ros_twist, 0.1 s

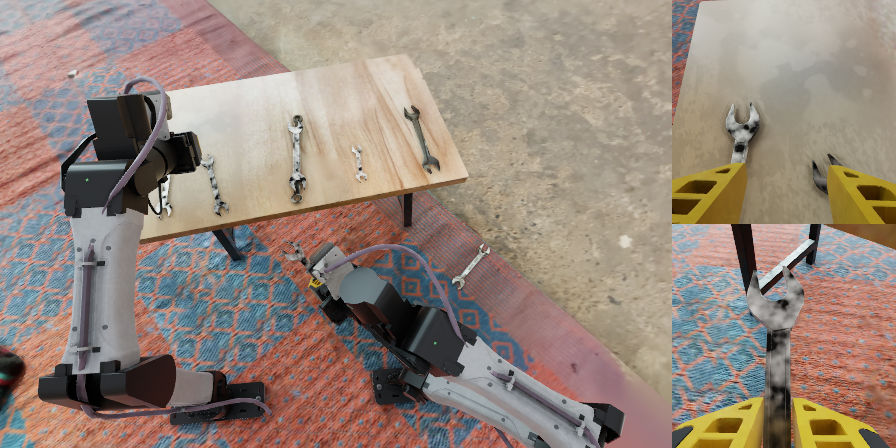R 182 -30 247, 64 56 -52, 67 -74 2, 13. L 416 216 361, 77 4 -63, 6 -100 1, 40. Camera -39 -49 876, 46 -2 -89, -9 -100 -2

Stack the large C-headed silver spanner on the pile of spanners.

right_twist: {linear: {x: 0.170, y: -0.021, z: 0.184}, angular: {x: -0.09, y: 0.29, z: -0.70}}
right_gripper: {position: 0.000}
left_twist: {linear: {x: -0.024, y: 0.091, z: -0.055}, angular: {x: 0.04, y: 0.08, z: 0.02}}
left_gripper: {position: 0.040}
